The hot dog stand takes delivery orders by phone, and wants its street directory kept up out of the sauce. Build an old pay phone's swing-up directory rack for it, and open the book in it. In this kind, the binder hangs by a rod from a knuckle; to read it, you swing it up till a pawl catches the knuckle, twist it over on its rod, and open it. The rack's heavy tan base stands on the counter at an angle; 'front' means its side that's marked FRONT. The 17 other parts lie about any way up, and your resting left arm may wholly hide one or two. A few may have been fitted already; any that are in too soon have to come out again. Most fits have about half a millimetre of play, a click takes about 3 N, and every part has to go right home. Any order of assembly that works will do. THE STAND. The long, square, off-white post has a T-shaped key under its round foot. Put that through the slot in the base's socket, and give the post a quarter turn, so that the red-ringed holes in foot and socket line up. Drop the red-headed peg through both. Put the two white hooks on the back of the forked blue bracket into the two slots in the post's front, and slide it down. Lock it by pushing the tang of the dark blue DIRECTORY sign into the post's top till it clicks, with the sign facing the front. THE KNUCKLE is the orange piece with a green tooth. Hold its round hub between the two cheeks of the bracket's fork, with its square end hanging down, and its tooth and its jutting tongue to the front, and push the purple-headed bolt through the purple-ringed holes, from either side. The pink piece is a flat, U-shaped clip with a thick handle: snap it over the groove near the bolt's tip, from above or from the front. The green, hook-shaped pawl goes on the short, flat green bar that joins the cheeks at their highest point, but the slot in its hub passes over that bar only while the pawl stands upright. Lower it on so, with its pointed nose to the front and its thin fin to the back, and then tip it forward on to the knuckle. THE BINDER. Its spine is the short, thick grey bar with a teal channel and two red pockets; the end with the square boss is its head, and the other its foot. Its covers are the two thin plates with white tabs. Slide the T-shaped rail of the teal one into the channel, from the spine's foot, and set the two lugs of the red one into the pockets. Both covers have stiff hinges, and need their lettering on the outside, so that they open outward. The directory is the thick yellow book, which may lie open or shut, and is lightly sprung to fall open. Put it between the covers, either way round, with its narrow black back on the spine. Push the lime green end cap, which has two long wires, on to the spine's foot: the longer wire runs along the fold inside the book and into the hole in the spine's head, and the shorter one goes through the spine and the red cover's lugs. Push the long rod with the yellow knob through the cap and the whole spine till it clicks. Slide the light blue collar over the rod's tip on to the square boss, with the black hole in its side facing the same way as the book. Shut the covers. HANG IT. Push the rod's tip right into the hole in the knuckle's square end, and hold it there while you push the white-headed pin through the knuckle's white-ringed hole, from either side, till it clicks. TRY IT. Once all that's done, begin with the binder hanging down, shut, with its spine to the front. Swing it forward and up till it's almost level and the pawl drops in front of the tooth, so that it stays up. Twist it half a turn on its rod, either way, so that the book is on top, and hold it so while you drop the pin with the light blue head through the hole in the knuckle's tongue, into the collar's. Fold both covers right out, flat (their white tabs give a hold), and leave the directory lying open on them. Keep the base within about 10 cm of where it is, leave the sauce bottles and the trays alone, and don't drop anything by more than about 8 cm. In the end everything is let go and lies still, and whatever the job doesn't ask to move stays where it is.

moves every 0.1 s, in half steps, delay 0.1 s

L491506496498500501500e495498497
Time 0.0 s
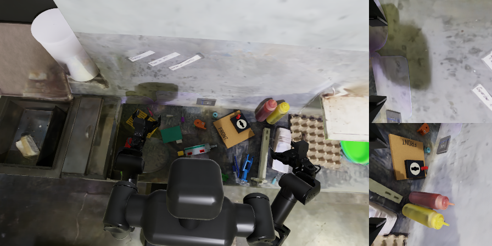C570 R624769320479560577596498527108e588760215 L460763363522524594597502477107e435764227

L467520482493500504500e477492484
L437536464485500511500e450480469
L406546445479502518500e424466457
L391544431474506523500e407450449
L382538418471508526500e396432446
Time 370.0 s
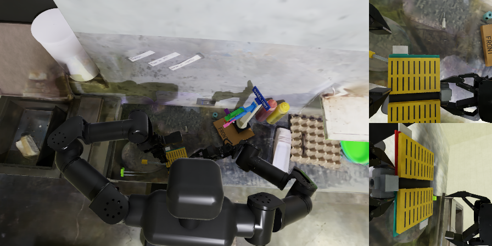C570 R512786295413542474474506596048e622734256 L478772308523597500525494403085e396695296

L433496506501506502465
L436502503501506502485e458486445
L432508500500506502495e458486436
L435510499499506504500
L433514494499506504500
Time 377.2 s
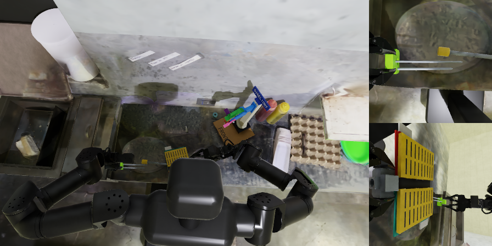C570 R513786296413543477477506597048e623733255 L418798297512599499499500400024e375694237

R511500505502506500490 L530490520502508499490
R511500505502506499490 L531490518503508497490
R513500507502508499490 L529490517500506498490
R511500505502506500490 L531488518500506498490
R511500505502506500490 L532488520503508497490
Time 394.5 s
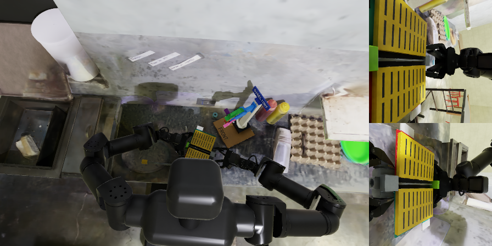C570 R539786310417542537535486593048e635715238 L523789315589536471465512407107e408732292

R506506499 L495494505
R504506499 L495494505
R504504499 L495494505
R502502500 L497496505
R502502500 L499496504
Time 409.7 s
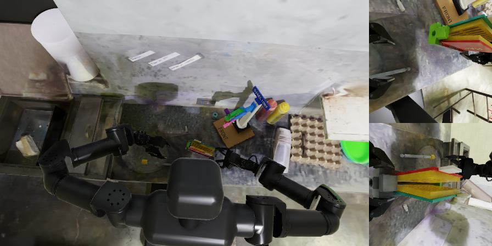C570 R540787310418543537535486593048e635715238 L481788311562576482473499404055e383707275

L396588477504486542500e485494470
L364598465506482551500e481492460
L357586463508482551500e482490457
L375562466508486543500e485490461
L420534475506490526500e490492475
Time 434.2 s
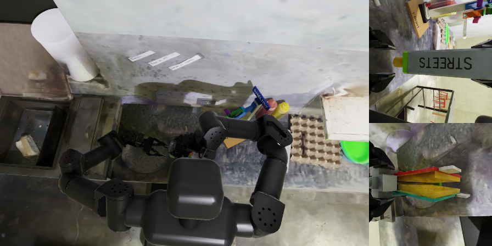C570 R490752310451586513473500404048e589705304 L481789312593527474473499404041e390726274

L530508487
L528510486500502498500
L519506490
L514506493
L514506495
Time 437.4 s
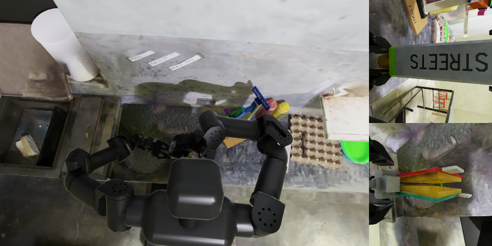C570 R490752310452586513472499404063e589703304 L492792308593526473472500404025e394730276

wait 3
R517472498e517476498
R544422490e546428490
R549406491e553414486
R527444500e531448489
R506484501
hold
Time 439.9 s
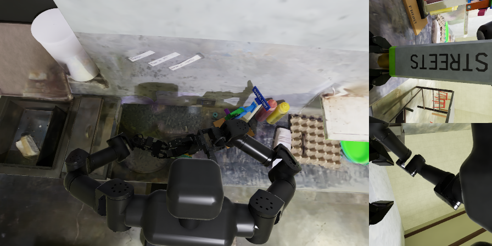C570 R487713302405475480517408534063e608734276 L492792308593526473472500404025e394730276

R603618671398568531500e525550389
R626666650402570524500e522536390
R643704617407570517500e521524394
R649724573418566509500e517514403
R649726530426560501500e515506413
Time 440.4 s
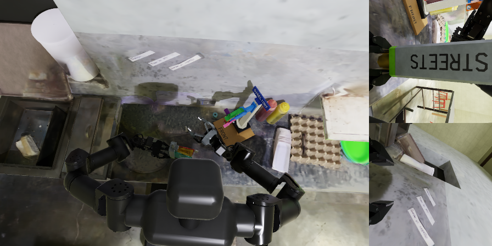C570 R517748341429472565571467563063e614744250 L492792308593526473472500404025e394730276

R641716495435552497500e514498423
R626688471446544495500e511494437
R605654457454536493500e508492449
R580610460467526492500e507492461
R546564472482516496500e503496478
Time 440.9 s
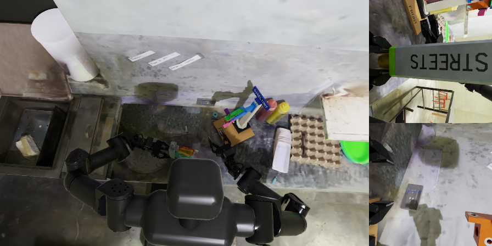C570 R549795339463514592592491539063e617744234 L492792308593526473472500404025e394730276

R519526488494506499500e500498492
R505508495
hold
hold
hold
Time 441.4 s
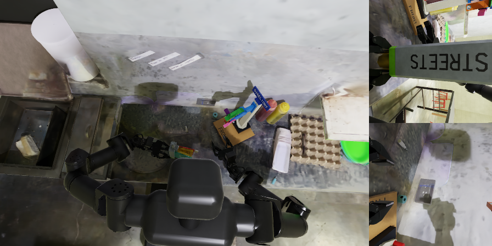C570 R553800336467519593593492535063e617744232 L492792308593526473472500404025e394730276

R505506512496502499500e499502504
R513516540493508496500e490510516
R519526576489516495500e479522536
R520530604484520496500e469528552
R517528615480520497500e462528563
R509522615478518499500e460524571
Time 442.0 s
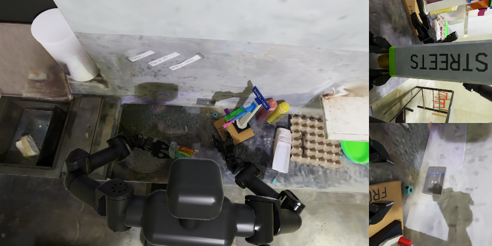C570 R557809351479532592597492525063e613748239 L492792308593526473472500404025e394730276

R497514606477514503500e460518573
R485504587478510505500e463510567
R482496566483506504500e470504557
R486492542491502504500e481502537
R495494519e492500517
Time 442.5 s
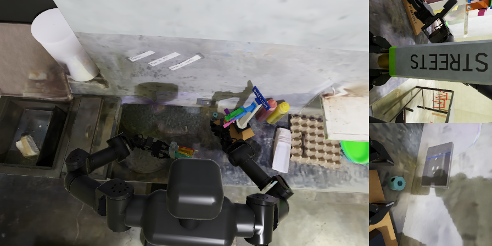C570 R555813372486549586599499517063e604751254 L492792308593526473472500404025e394730276

R501500506
hold
hold
hold
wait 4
R498506510500500500487
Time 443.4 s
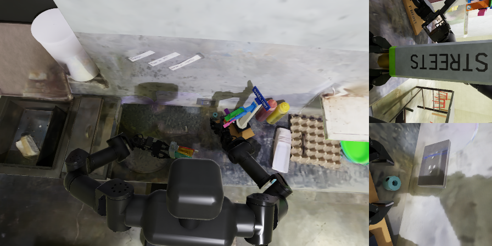C570 R555812373486550586599500516063e603751256 L492792308593526473472500404025e394730276

R495512519500500500487
R494512525500502500491
R496510524
R495508521
R497510522
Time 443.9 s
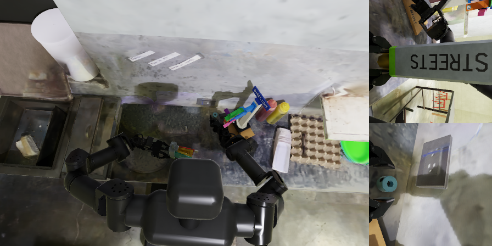C570 R554815378486550586599500516051e599753259 L492792308593526473472500404025e394730276

R497510522
R499510522
R499506514
R501502506
R500500500500498498460
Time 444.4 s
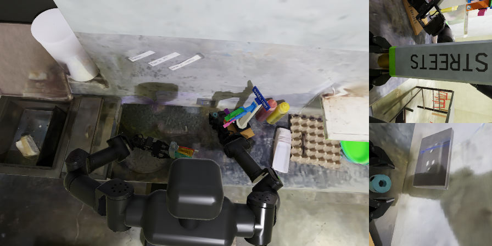C570 R553818382486550586599500516051e595753263 L492792308593526473472500404025e394730276

R500498500500500498460
R502498500500500500461
R500498500500500500470
R502500500500500500470
R502500500500500500470
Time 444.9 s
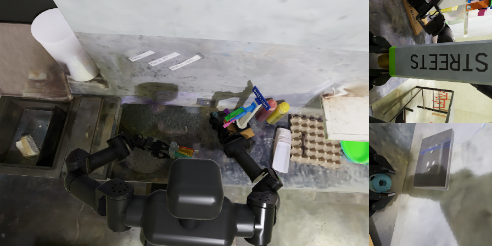C570 R553818382486550586599500516032e595753263 L492792308593526473472500404025e394730276

R502488500
R502476500
R500468502
R500476502
R500476498
R502474490
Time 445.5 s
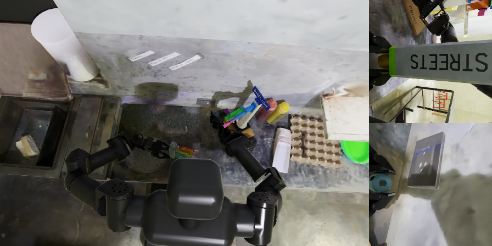C570 R553813382486550585599499516032e598752263 L492792308593526473472500404025e394730276

R501472488
R501474488
R501474488
R500476490
R499488494
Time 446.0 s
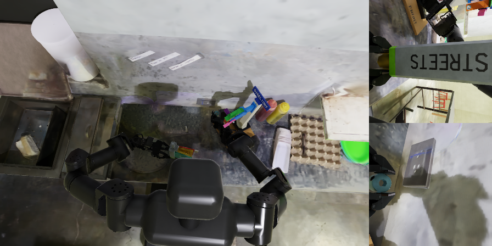C570 R554806380486550586599499516032e602750261 L492792308593526473472500404025e394730276

R501496496
hold
hold
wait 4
R489502495
R478502490
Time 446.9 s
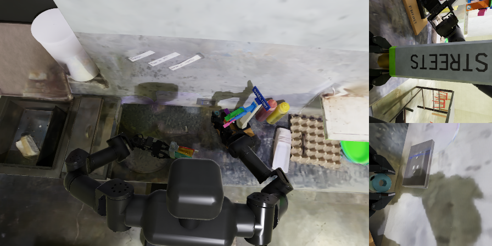C570 R554804379487550586599499516032e603750260 L492792308593526473472500404025e394730276

R468502488
R466504488
R468504488
R468504486
R480502491
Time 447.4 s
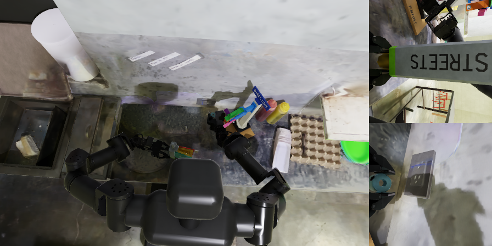C570 R548805377487550586599499516032e601751259 L492792308593526473472500404025e394730276

R480498489
R476494488
R469494484
R469494484
R471494485
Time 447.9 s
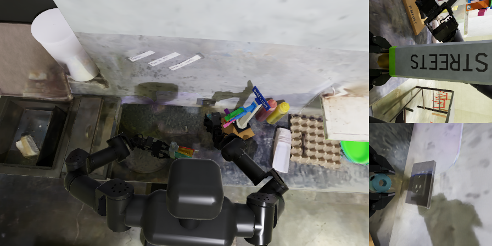C570 R542804374487550586599499516032e600752259 L492792308593526473472500404025e394730276

R471494485
R482496489
R482494489
R480488487
R475484484
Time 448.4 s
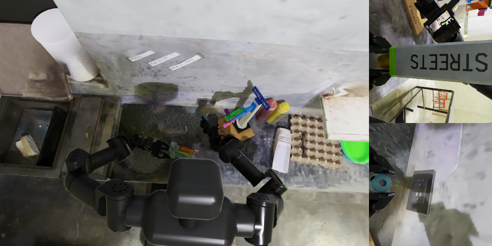C570 R537802371487550586599499516032e599753258 L492792308593526473472500404025e394730276

R475484484
R475486484
R475486484
R482492488
R484490488500494500490
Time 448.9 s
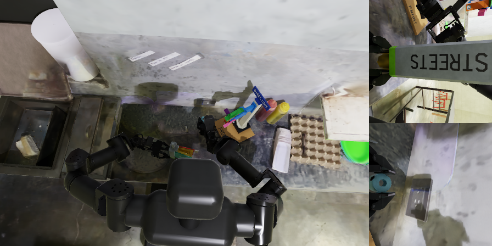C570 R533798367487550586599499516032e599754258 L492792308593526473472500404025e394730276

R483486486500490500490
R481480485500486500490
R483478486502486500490
R484476488502488500490
R483478486500488500490
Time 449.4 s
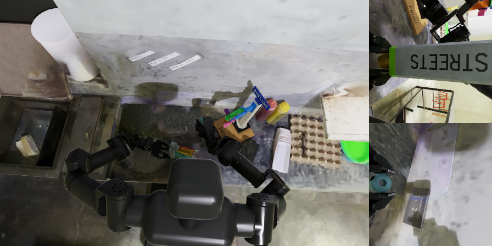C570 R528794364479550584597500525032e601752257 L492792308593526473472500404025e394730276

R488486491500492500490
R490486491500492500490
R487482487500488500490
R486474488502486500490
R487474487502486500490
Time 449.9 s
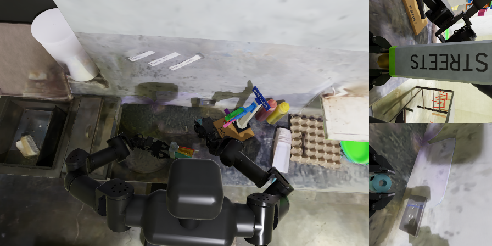C570 R525790360471550582594500534032e605750258 L492792308593526473472500404025e394730276

R487476487500486500490
R487476487500488498490
R491484494502492499490
R492484492502492500490
R491480487500490500490
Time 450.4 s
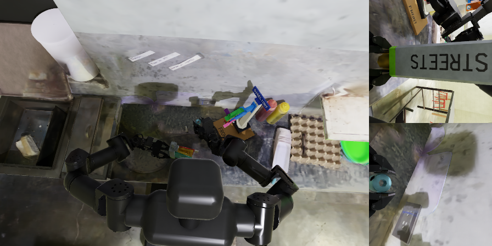C570 R522785357463550579590499543032e608747258 L492792308593526473472500404025e394730276

R489472487500486500490
R488470489502486500490
R492472490502488500490
R491474487500488500490
R495482495500492500490
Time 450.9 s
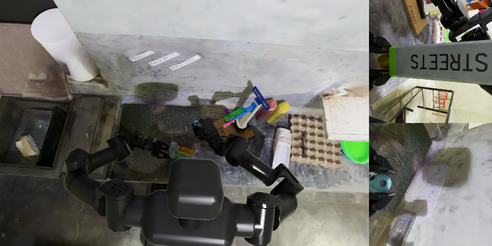C570 R520779353454550574585500553032e612743259 L492792308593526473472500404025e394730276

R495480495502492500490
R493478488502490500490
R491472487502488500490
R491472487500488500490
R492472490500488500490
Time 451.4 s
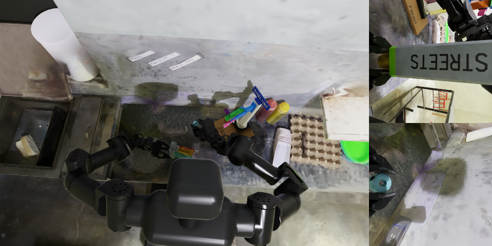C570 R518774350448550569580500560032e614740260 L492792308593526473472500404025e394730276

R492470490502486500490
R497480495502492499490
R497482495502494499490
R492478490500490500490
R493472488500486500490
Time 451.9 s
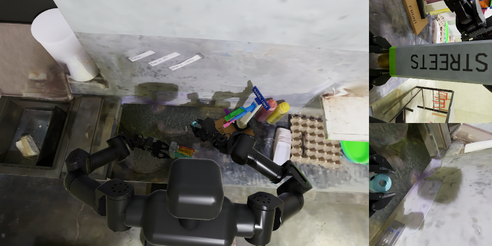C570 R516769348442550564574500567032e617737261 L492792308593526473472500404025e394730276

R495470488502488500490
R495472488502488500490
R493472488500486500490
R497480495502492500490
R497480495502494500490
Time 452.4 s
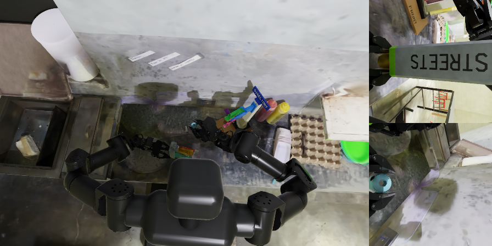C570 R514763344435549557566500575032e619733263 L492792308593526473472500404025e394730276

R493478488500490500490
R493472488502488500490
R494470490502488500490
R495472488500488500490
R494470490502488500490
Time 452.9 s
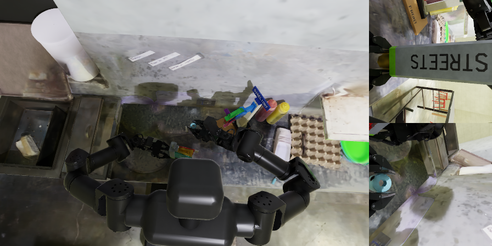C570 R512758341429549551559500581032e621730264 L492792308593526473472500404025e394730276

R497480495502492499490
R498482493502492499490
R493476488500488500490
R493472488500488500490
R494472490502488500490
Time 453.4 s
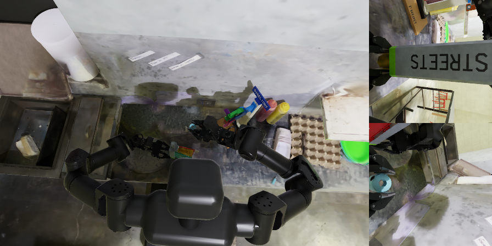C570 R511752338425549544551500586032e622727265 L492792308593526473472500404025e394730276

R495472488502488500490
R495472488502488500490
R496480493502492500490
R498482493500492500490
R495478486500490500490
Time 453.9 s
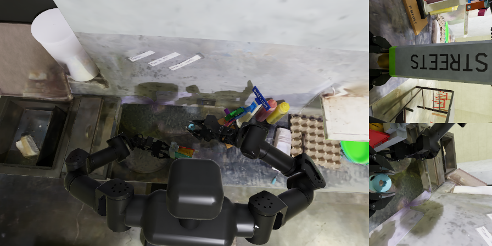C570 R509747335421549537542500591032e623724267 L492792308593526473472500404025e394730276

R495472488502488500490
R493472486502488500490
R495472488502488499490
R493472488502488500490
R495482495502492500490
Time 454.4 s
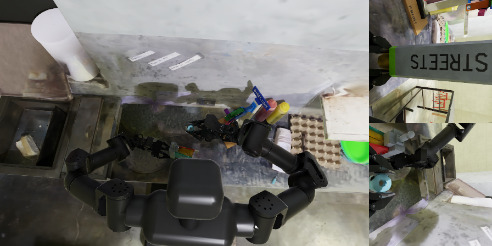C570 R508741331417549528532500595032e623721269 L492792308593526473472500404025e394730276

R494482492500492500490
R491478487500490500490
R491474487502488500490
R491474486502488500490
R491474486502488500490
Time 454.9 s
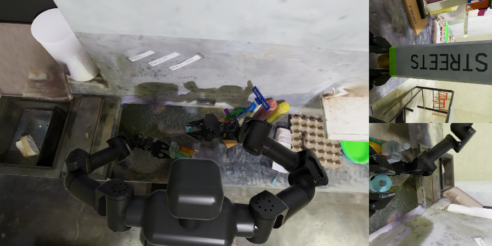C570 R506736327415549521524500597032e623719271 L492792308593526473472500404025e394730276

R489472485500486500490
R494482492500492500490
R493482494502492500490
R491482487500490500490
R487478485502488500490
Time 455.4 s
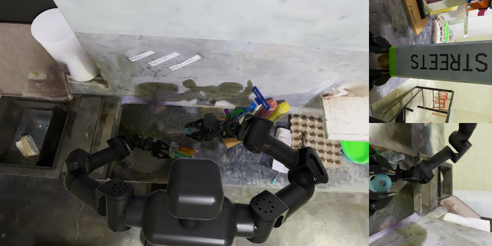C570 R504731324413549512514500599032e622717274 L492792308593526473472500404025e394730276

R487478485502488500490
R487478485500488500490
R487480485500488500490
R492486492502492500490
R488492491500492500490
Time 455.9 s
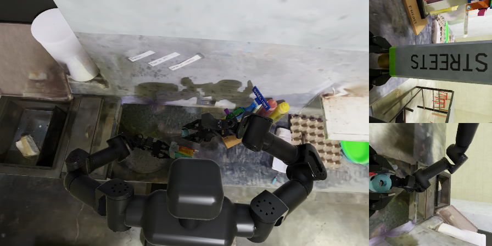C570 R501726319413548504504499600032e620716278 L492792308593526473472500404025e394730276

R483492484500488500490
R480490481500488500490
R481490483500488500490
R481492483500488500490
R482492488502490500490
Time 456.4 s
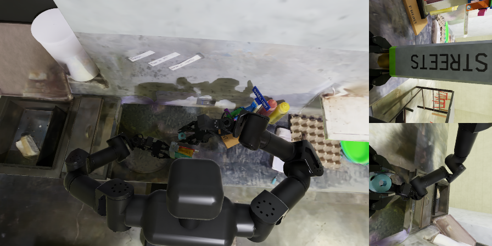C570 R497724315413548495494499600032e617715281 L492792308593526473472500404025e394730276

R486494488502492500490
R488498491500492500490
R487504493500492500490
R487506495500494500490
R487506495500494500490
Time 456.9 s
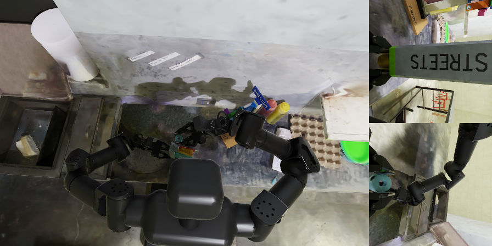C570 R494724312413548489486499599032e615715284 L492792308593526473472500404025e394730276

R489504495
R491502496500496500490
R491502496500494500490
R491504496
R490504498500496500490
